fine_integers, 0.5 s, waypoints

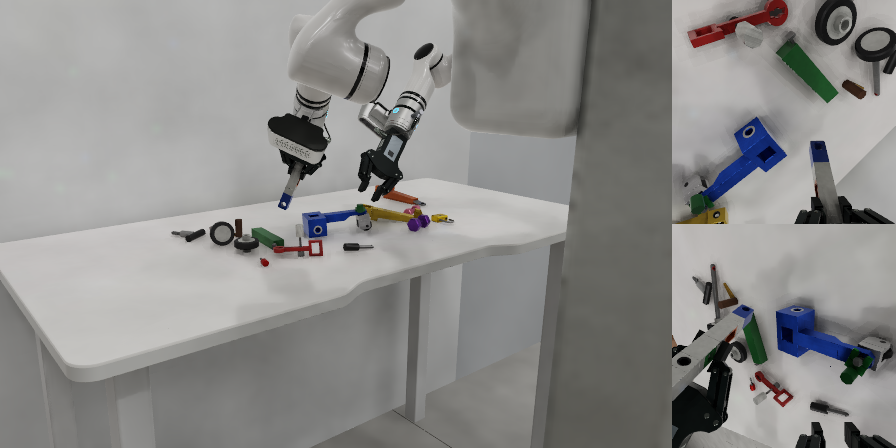R 324 -7 94, -19 69 -70, -37 -71 -60, 25. L 440 76 125, 63 -31 -71, 72 57 39, 18. Camera -465 763 318, 73 -63 -26, -65 -76 0
32438,-705,9383,-23515,3677,4062,2482,43968,7573,12505,11797,20529,614,1786

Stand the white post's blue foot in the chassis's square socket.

32421,-734,9391,-23512,3689,4068,2490,42478,6898,13114,8108,22264,-1490,0
